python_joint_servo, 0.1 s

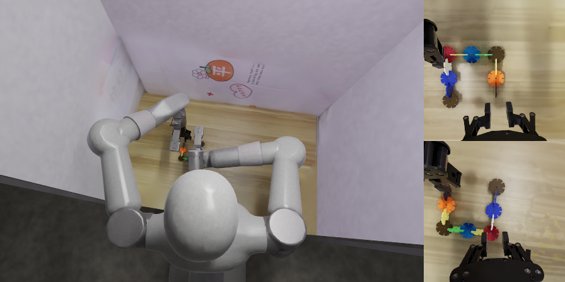R joints 71 8 -104 -100 139 -7 -80, 340 55 82, 35 1 -94, 5 -100 1, 23. L joints -92 18 127 -64 1 -53 -55, 425 145 84, -23 2 -97, 6 100 0, 23. Camera 18 -10 1261, 32 1 -95, 3 -100 0
right.servo_j([1.245, 0.148, -1.812, -1.747, 2.427, -0.130, -1.388])
right.gripper.move(0.023)
left.servo_j([-1.600, 0.312, 2.213, -1.110, 0.010, -0.925, -0.966])
left.gripper.move(0.023)

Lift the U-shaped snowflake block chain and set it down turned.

right.servo_j([1.302, 0.076, -1.868, -1.710, 2.491, -0.179, -1.390])
right.gripper.move(0.022)
left.servo_j([-1.595, 0.311, 2.210, -1.103, 0.033, -0.954, -0.953])
left.gripper.move(0.022)
